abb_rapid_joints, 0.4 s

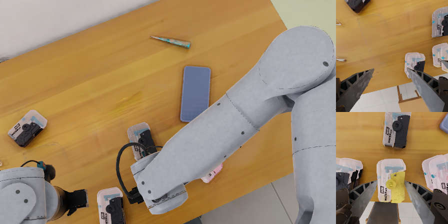R joints -6 -63 -32 -124 158 -13 -65, 216 -32 57, 4 0 -100, 0 -100 0, 58. L joints 1 -26 23 -129 -151 35 68, 258 177 117, 0 0 -100, -26 -97 0, 78. Camera 143 -25 987, 24 -11 -96, -41 -91 0
T_ROB_R: MoveAbsJ [-5.9,-62.8,-31.6,-124.1,158.3,-13.5,-65.1], vmax, fine, tool0;
T_ROB_R: g_MoveTo 57.8;
T_ROB_L: MoveAbsJ [1.2,-25.9,22.8,-129.4,-151.3,35.5,68.2], vmax, fine, tool0;
T_ROB_L: g_MoveTo 78.1;

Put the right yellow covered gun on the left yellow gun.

T_ROB_R: MoveAbsJ [-6.8,-63.2,-32.1,-122.9,158.0,-13.4,-64.5], vmax, fine, tool0;
T_ROB_R: g_MoveTo 69.1;
T_ROB_L: g_MoveTo 78.4;
